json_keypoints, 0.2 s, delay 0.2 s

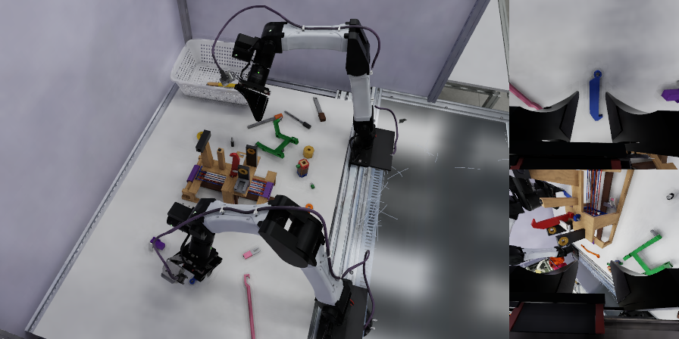R 349 -154 207, 12 72 -68, 10 -69 -71, 60. L 386 301 35, 14 48 -86, 97 -26 1, 49. Camera 126 621 1074, 16 -55 -82, -96 -28 -1
{"right": {"points": [334.0, -240.6, 289.0, 344.6, -126.5, 235.6, 352.4, -181.9, 178.5]}, "left": {"points": [370.0, 243.3, 138.5, 419.6, 292.4, 35.0, 353.1, 310.4, 34.6]}}

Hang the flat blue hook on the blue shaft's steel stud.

{"right": {"points": [333.9, -240.6, 289.1, 344.5, -126.4, 235.8, 352.3, -182.0, 178.5]}, "left": {"points": [374.1, 246.6, 124.3, 423.5, 295.5, 20.5, 356.8, 313.7, 20.4]}}
